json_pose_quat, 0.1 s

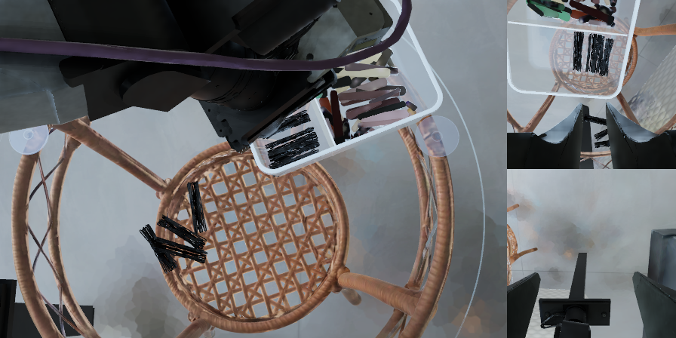R 275 -439 323, 50 0 -87, 2 -100 1, 87. L 189 15 127, 15 -37 -91, -86 -50 6, 21. Camera 13 -29 700, 21 9 -97, 2 -100 -9
{"right": {"position": [0.275, -0.439, 0.323], "rotation": [0.003, 0.966, 0.009, 0.259], "gripper": 0.087}, "left": {"position": [0.189, 0.015, 0.127], "rotation": [0.127, 0.851, -0.483, 0.163], "gripper": 0.021}}

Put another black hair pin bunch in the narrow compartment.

{"left": {"position": [0.157, 0.050, 0.121], "rotation": [0.065, 0.952, -0.271, 0.127], "gripper": 0.022}}
